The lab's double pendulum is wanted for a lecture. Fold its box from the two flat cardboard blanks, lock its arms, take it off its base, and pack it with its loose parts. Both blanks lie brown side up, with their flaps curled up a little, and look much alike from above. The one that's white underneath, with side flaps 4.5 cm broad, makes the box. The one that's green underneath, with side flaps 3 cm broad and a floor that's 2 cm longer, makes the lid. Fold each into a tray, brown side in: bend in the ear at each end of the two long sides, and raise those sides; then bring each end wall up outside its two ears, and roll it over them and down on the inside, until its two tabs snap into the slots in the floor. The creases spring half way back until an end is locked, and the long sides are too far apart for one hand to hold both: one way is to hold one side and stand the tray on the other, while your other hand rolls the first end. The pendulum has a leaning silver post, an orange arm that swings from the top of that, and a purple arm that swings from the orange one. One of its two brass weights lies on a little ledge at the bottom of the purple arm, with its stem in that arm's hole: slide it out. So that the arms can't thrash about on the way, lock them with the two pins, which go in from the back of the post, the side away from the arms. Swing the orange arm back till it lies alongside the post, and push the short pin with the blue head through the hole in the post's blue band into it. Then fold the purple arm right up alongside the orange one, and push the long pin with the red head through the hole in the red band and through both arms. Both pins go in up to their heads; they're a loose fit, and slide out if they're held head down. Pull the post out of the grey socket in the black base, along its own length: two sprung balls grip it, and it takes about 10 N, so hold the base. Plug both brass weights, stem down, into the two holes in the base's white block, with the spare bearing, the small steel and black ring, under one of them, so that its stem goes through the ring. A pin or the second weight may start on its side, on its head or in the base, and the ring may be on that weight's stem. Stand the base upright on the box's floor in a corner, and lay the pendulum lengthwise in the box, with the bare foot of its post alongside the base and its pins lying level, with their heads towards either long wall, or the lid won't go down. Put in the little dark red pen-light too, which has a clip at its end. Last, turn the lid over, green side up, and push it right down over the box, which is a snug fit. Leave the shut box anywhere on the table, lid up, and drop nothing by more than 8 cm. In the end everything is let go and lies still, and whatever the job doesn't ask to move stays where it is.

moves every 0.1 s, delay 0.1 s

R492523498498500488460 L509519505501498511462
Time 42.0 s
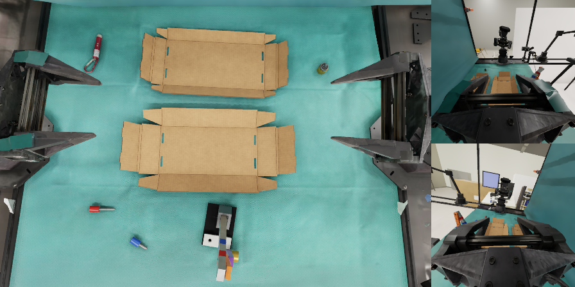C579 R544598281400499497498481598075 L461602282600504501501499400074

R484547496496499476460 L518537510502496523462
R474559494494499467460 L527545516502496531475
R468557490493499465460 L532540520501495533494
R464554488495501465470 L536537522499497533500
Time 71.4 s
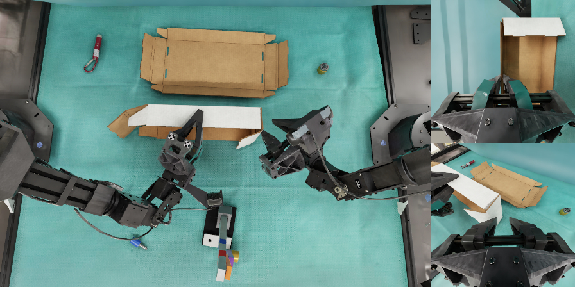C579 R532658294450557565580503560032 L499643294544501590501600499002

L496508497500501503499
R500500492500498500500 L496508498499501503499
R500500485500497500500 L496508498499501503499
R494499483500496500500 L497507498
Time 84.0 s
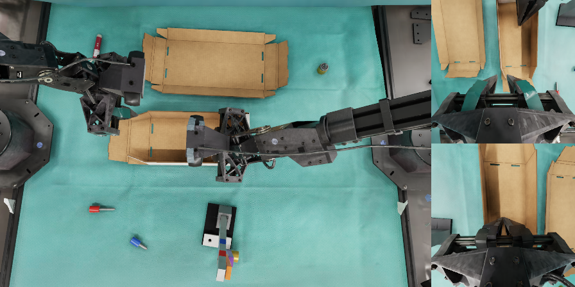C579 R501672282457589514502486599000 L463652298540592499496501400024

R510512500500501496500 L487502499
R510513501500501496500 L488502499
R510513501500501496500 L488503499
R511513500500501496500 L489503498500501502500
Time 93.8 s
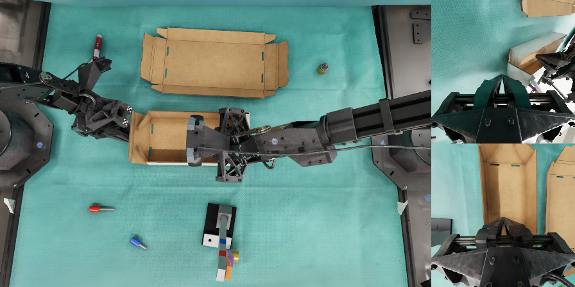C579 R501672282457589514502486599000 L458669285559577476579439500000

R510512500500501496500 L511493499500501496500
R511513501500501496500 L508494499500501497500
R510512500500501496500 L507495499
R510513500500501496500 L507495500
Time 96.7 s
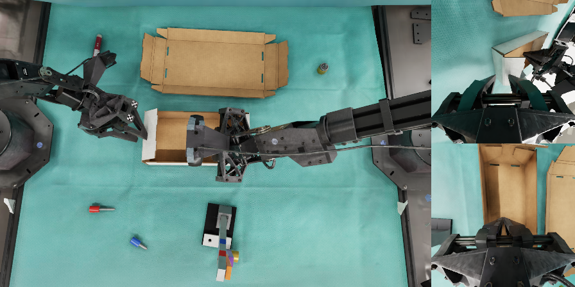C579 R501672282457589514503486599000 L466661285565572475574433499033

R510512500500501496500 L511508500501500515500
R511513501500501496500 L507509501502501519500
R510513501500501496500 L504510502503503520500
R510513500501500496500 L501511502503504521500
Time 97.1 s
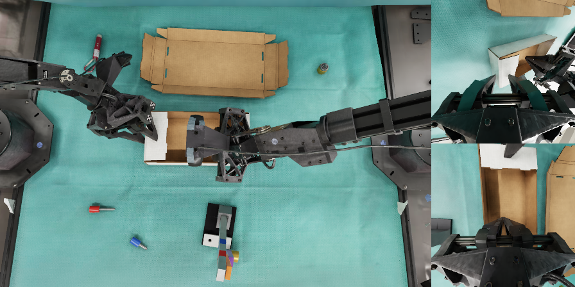C579 R501672282457589514503486599000 L470663284550583474586450504033

R511513500500501496500 L500511502503504521500
R510512501500501496500 L499512502503504521500
R511513501500501496500 L498511502503503521500
R510512501500501496500 L498508503502503514500
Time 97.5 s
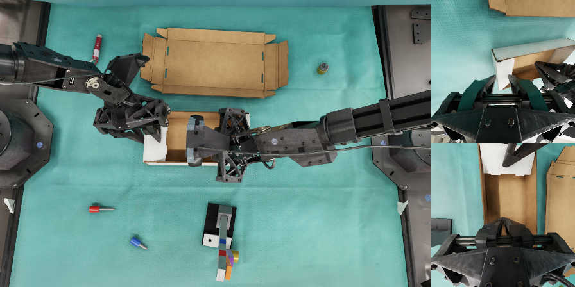C579 R501672282456589514503486599000 L470666284527593474596473502033

R510512501500501496500 L497508502502502512500
R510513501500501496500 L497509503501501514500
R511513501500501496500 L498509502501501513500
R510512501500501496500 L498506502501501508500
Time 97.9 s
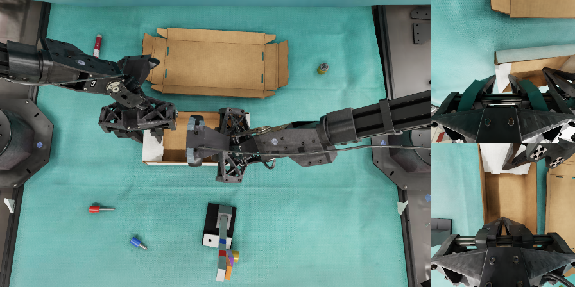C579 R501672282456589514503486599000 L469668284514596474599486500033

R510512501500501496500 L499504501501501503500
R510512500500501496500 L499503501
R510512500500501496500 L500502501
R510513501500501496500 L499503501
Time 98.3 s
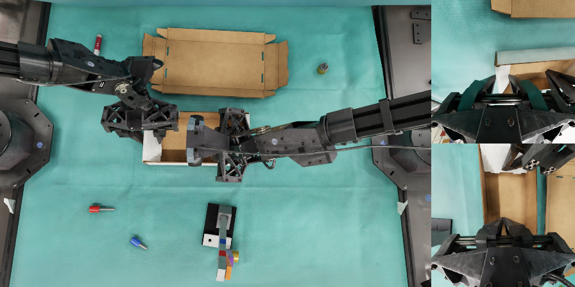C579 R501672282456589514503486599000 L469668284509596474600490499033

R511513500500501496500 L499503501
R511513501500501496500 L499502500
R510513501500501496500
R511513501500501496500
R510512501500501496500
R511513501500501496500
R510513501500501496500
R511513501500501496500 L497500499500499503468
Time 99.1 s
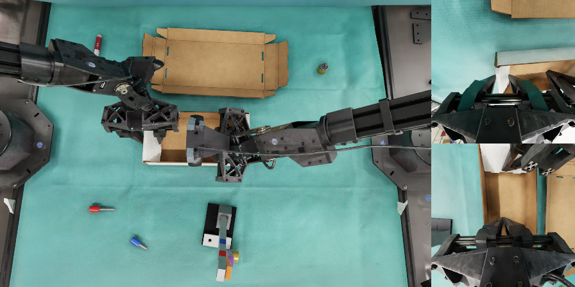C579 R501672282456589514503486599000 L469669284509596475600491499033

R510512501500501496500 L495500498500499506468
R510512501500501496500 L496500498499501505481
R511512501500501496500 L501499498499501502493
R510512501500501496500 L501499498500500501493
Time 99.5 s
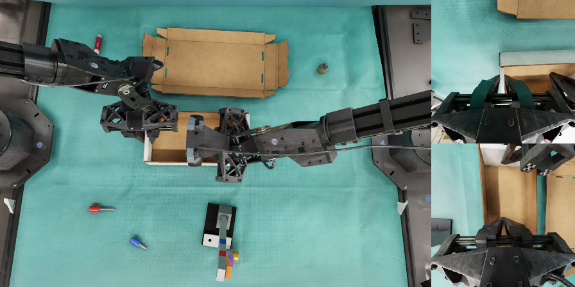C579 R501672282456589514503486599000 L467669284504597475600496500008

R510513501500501496500 L501500498500500500493
R511513501500501496500 L502499498
R510512501500501496500 L501499497
R510512501500501496500 L501499498
R511513501500501496500
R511513501500501496500
R510513501500501496500
R510512501500501496500 L501499499
R510512500500500496500
R510512501500501496500
R511513501500501496500
R511513500500501496500 L502499499
R511513501500501496500
R511512501500501496500
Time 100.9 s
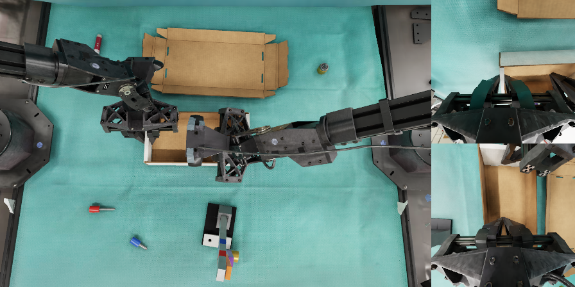C579 R501672282456589514502486599000 L467669284503597475600496500008

R512490501500501496540 L501499500500501500533
R513469501500501496540 L501499500500500500533
R525456496500501497536 L499501501500500500525
R531445492500500501517 L498502504500499501507
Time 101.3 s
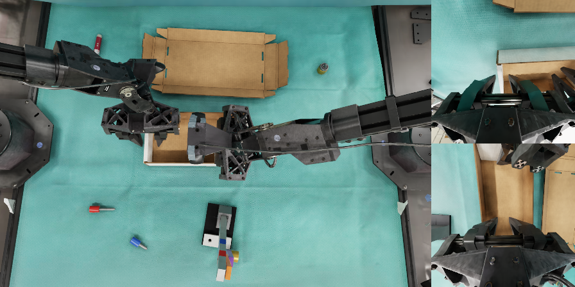C579 R505666283461591515504485599041 L468668283504597474600496499039

R529457473502501505505 L497487508
R524472456504501506500 L497473511
R518486446507501508500 L495461511501500498500
R516492445508502510500 L493457508501501497500
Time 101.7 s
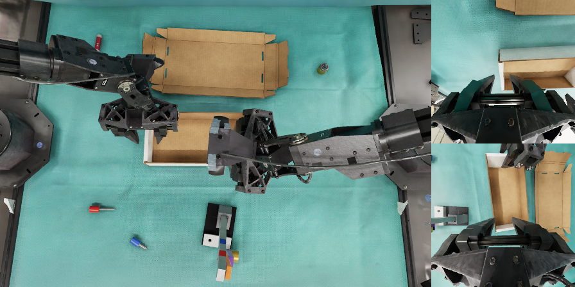C579 R512654272456587520509482598045 L467662285503596474600497498040

R515496449507502513500 L503467493505510486500
R514497450507501515500 L514478480508518476500
R514498451505500517500 L520490472511524470500
R515501451504499518500 L520496470513526469500
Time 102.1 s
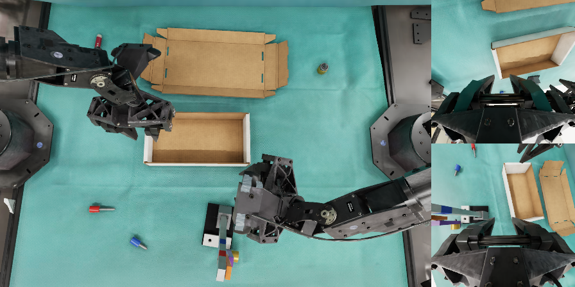C579 R516652253441576526518481596045 L471653280522596480594474479040

R514501451501497520500 L519498472514526469500
R513501451499496521500 L520499472515526469500
R513505452496494521500 L520500471516525470500
R513508452494493521500 L521501471518524470500
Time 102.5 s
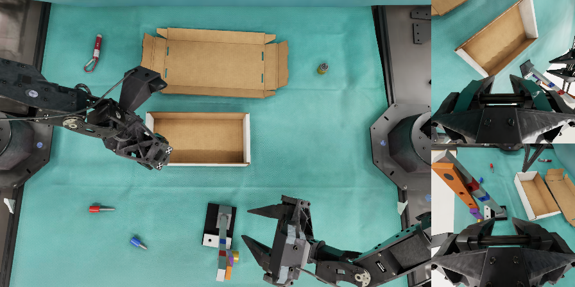C579 R519652235423560522521492597045 L479652270550585485567450445040

R513517458496492515500 L522500470520524470500
R511525464500492509500 L522501470522524470500
R508520480502495504500 L521503469524522472500
R505508492502497502500 L521503469525521472500
